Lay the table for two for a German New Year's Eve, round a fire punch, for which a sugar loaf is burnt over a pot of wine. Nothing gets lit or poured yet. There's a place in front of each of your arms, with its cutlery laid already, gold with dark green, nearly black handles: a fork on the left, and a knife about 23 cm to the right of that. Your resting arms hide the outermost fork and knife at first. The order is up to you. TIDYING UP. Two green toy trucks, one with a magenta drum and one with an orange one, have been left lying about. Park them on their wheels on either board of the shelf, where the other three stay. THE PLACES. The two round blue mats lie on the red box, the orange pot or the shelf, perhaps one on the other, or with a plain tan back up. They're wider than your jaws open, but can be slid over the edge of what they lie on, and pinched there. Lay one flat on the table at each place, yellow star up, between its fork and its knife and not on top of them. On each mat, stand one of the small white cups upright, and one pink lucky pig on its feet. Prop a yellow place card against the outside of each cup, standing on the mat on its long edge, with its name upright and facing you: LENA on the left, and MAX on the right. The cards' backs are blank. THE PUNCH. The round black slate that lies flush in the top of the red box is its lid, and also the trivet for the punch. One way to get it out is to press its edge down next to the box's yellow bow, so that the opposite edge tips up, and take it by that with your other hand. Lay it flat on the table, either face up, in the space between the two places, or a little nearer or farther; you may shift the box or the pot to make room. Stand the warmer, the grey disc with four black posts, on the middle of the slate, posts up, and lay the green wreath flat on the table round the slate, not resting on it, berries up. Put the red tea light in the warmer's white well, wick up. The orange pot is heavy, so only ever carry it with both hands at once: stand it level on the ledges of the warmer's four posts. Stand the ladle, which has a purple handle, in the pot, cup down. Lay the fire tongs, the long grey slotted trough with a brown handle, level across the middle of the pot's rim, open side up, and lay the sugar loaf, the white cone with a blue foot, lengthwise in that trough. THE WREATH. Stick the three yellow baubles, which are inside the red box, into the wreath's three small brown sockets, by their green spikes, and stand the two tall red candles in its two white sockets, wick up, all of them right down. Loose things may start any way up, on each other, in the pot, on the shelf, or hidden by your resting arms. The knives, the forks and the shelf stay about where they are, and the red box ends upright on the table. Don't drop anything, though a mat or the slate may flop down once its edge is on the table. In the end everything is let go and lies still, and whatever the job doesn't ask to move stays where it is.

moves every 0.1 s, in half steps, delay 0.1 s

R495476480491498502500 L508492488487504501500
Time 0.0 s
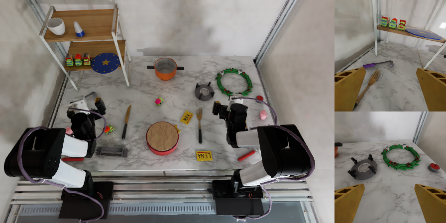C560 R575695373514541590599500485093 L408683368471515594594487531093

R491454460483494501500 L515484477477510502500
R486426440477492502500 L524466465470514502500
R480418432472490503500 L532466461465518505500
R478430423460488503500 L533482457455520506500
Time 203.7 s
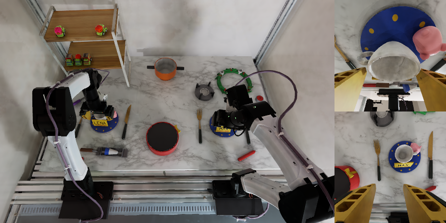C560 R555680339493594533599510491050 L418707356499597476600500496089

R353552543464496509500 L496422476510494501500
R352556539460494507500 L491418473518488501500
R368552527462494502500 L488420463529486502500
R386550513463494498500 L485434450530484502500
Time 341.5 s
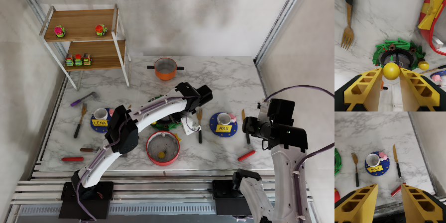C560 R585669330512584553597500478042 L514693355488595528414504449029

L496546515503504511500
L494546515503504511500
L495544511503504511500
L495536505502502509500
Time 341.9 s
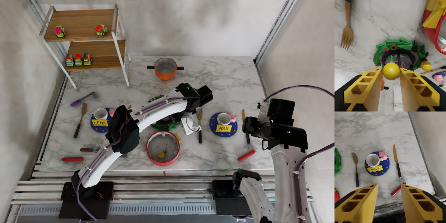C560 R585669330512584553597500478042 L514696356487595530413504450029

L497518503
L499502504
L499496502
hold
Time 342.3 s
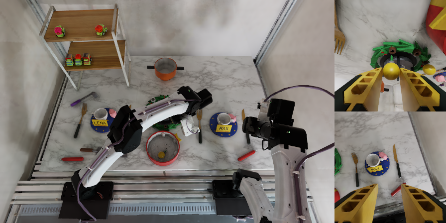C560 R585669330512584553597500478042 L513699357484594531413501451029

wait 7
L501500498
L502504499503500497500
L499508496
L497508495
L504488501505500495500
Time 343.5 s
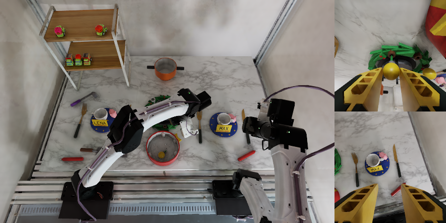C560 R585669330512584553597500478042 L512705356481594529413498451029

L509472505507500491500
L510464507509500492500
L510464507509500492500
L510464507507500491500
L511464505507500491500
L511464505507500491500
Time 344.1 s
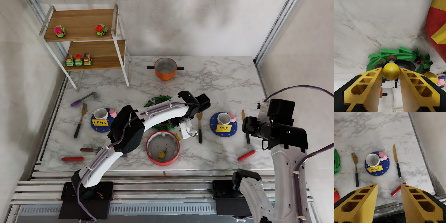C560 R585669330512584553597500478042 L511705356481594529413498451029

L509468505507500491500
L509476505506500493500
L506490502
L502504499
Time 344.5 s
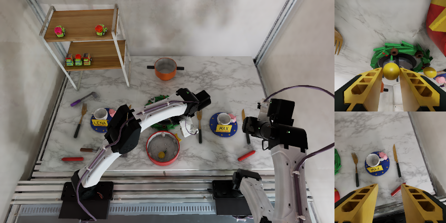C560 R585669330512584553597500478042 L513700357485593533413503451029

L501508498
L499510498
L498508499
L498508499
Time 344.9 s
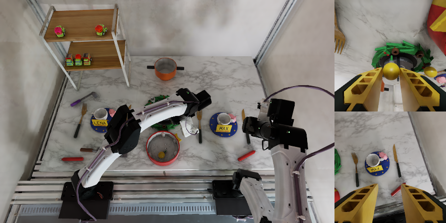C560 R585669330512584553597500478042 L513700356486593533413504451029

L496510499
L496508499
L496508499
L496508499
L495506496
L493504496
L489506495
L489504495
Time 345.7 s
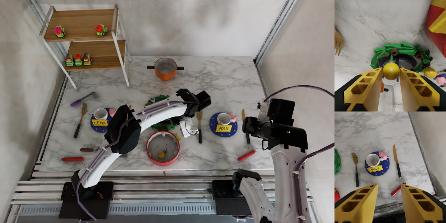C560 R585669330512584553597500478042 L512701356485593532413503451029

L492498498
L499484502
L503476503505498495500
L503474505505498495500
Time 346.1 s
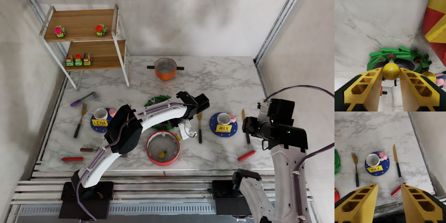C560 R585669330512584553597500478042 L511704355483594531413500451029

L501476502
L501476502
L501480502
L502486501
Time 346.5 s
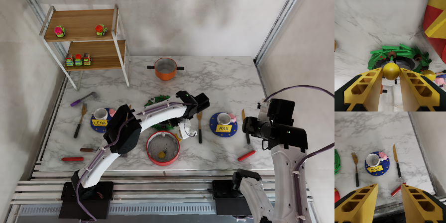C560 R585669330512584553597500478042 L511702355484593532413502451029

hold
hold
L501504498
L501504498
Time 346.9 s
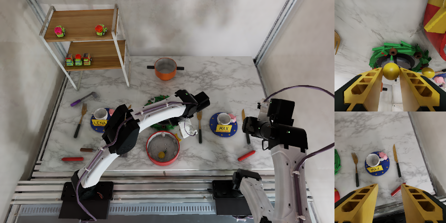C560 R585669330512584553597500478042 L511701355484593533413503450029

L500504500
L500504500
L498504499
hold
L498504499
L500504500
L496504499498502501500
L495504496496502501500
L495504496
L495504496
L497504497
L497504497
L497504497
L497504497
L499502498
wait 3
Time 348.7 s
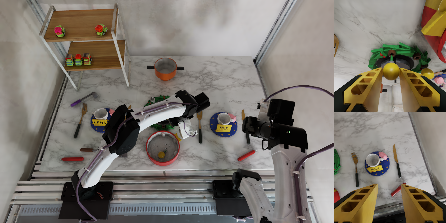C560 R585669330512584553597500478042 L511702355484593532413502451029

hold
L499502502
L499504502498500499500
L499508504
L501512504
L498514506
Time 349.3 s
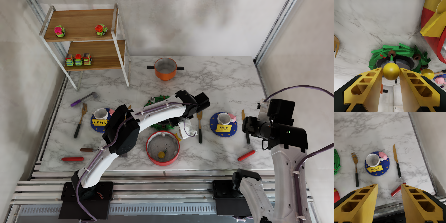C560 R585669330512584553597500478042 L511702355485594531412502452029

L496518505
L496516505
L498512506
L500510506
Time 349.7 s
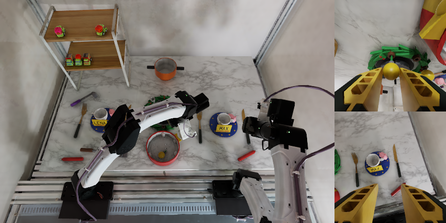C560 R585669330512584553597500478042 L511703354484594531412501452029

L500508506
L500508506
L500508506
L500508506
L498506506
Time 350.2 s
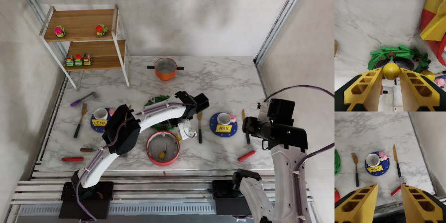C560 R585669330512584553597500478042 L511703354485594531412502452029

L499504504
L499504504
hold
hold
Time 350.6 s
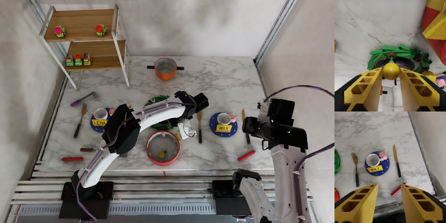C560 R585669330512584553597500478042 L511704355485594531412502452029

L500508500
L500514500
L500518500
L500520500
L500516500
L500512500
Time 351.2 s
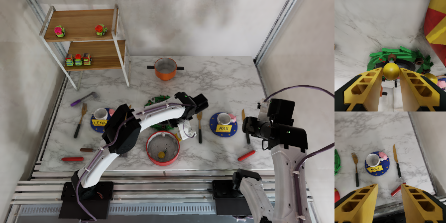C560 R585669330512584553597500478042 L511705355485594531413503452029

L500508500
L500508500
L500508500
L500508500
L500508500
L500508500
L500508500
L500508500
L500508500
L500508500
L500506500
hold
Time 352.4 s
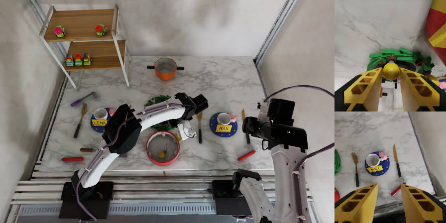C560 R585669330512584553597500478042 L511706355485594531413503452029

hold
hold
L498500499499498502529
L499500498499498502529
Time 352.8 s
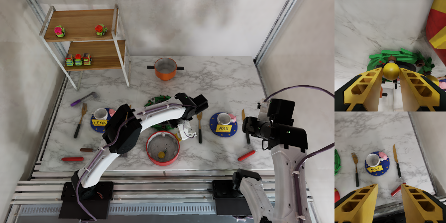C560 R585669330512584553597500478042 L511706355485594531413502452034

L500476492500498500518
L502446484501496498500
R501500498 L505428481501496496500
R501500498498498499500 L507418477501494496500
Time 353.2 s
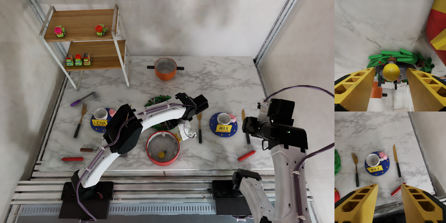C560 R585669330512584553597500478042 L511706355485594531413502451057

R464516488485468496500 L488416468501482490500
R431532478471438492500 L477414458500470485500
R393538474468408487500 L452424455502456480500
R377538471468392487500 L434430461503446474500
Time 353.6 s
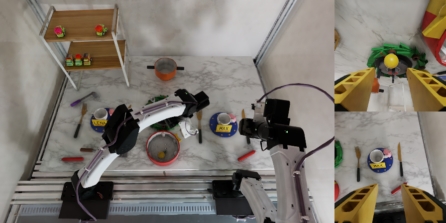C560 R579671329505586550600497494042 L510700354485594530418505443057

R371526478475384485500 L416436466507432467500
R373518480481384486500 L414440480513420460500
R374516483483382487500 L400438486518402451500
R373516485487382488500 L391434488524390446500
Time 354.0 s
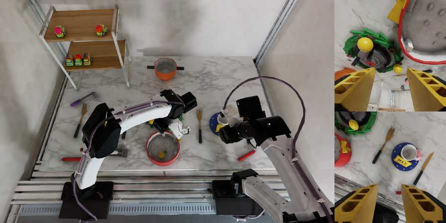C560 R556677327485593533580492559042 L492695347484595525445513417057

R374522483486380490500 L382430483527384443500
R372524482488378492500 L380430483529380442500
R369524484488378497500 L380432483530378440500
R367522485489374501500 L379438480530378440500
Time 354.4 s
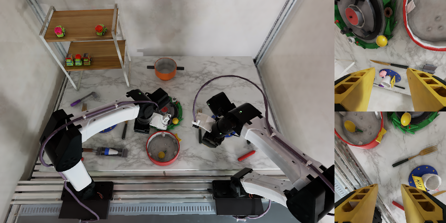C560 R540682324480597512538497592042 L472688344488596527495527404057

R366524483488372505500 L377442480529380442500
R367528477484372506500 L375444479531380442500
R366528474481372507500 L375444479531382442500
R367526470479372509500 L374448477533384443500
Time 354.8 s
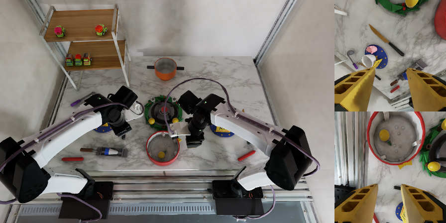C560 R519687323481598491476504597042 L448681340492594533557532424057

R385530467477384508500 L374448477535388443500
R406536459476396504500 L372452474535390443500
R449538454477428500500 L380454474533400449500
R480538453480456496500 L391460475532410453500
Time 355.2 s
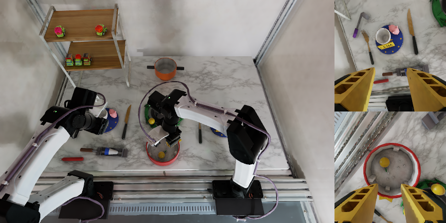C560 R495694323486596476425505566042 L421673336490589545597518486057

R508524459483478493500 L424470481527436464500
R511514468485488494500 L451480484520456473500
R513512470486492492500 L485486494515480483500
R515512471486494492500 L502488499513492489500
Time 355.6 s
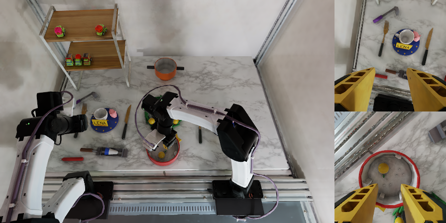C560 R494696321487596475420505560042 L408670333487587548598505517057

R515512471486494492500 L508488500512498493500
R515512471484496491500 L508488500512498495500
R514512473486496492500 L506488500511498497500
R515510477488498492500 L504488499511498499500
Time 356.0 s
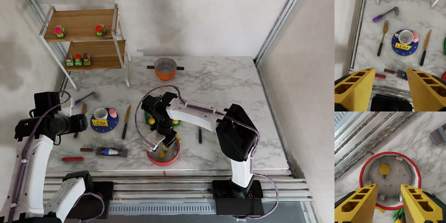C560 R494696320488595472419507558042 L409670333489587549598502519057

R511504484493498494500 L504488501511500499500
R509502492 L503492503508500500500
R505502495 L501496504
R504502499 L500496506
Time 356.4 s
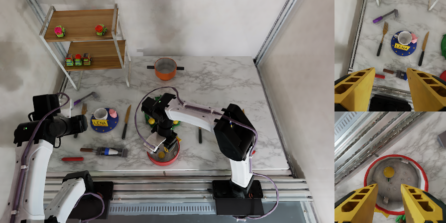C560 R495697317491594468419511557042 L409669332489585551598501520057

L498494508
L498496506
L498496506
L499498504
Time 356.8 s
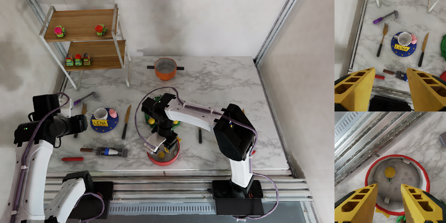C560 R496697317492594468419512557042 L409669333489585552598500520057

hold
hold
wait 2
R495516496502504501500
R491532493502508501500
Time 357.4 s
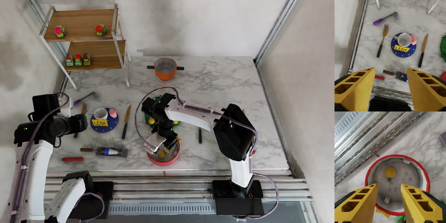C560 R496697317492594468419513557042 L409669333489584553598500520057

R488544492501506502500
R478544498505506505500
R473542501506506508500
R472536503506504510500
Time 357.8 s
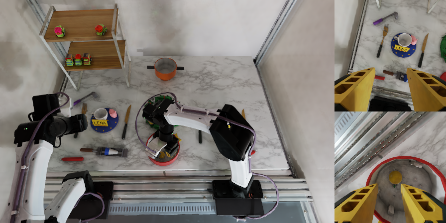C560 R498704314495594466420517557042 L409669333489584553598500520057

R474530503506504510500
R479528502504502507500
R480520503505504505500
R479510507504504507500
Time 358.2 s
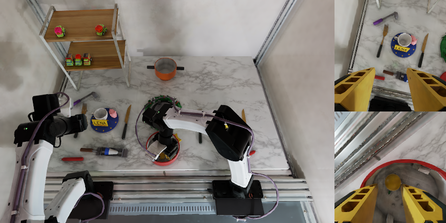C560 R497708312495594466419516557042 L409669333489584553598500520057

R479502509506504508500
R481500509504504507500
R483500508504504507500
R483500508504504507500
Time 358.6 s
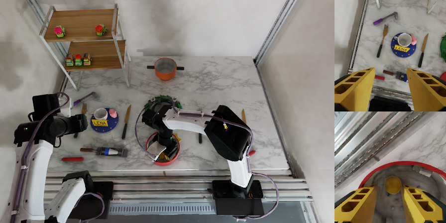C560 R496709312494594467419515557042 L409669333489584553598500520057

R486500506505504505500
R488498505
R493496504
R495496503
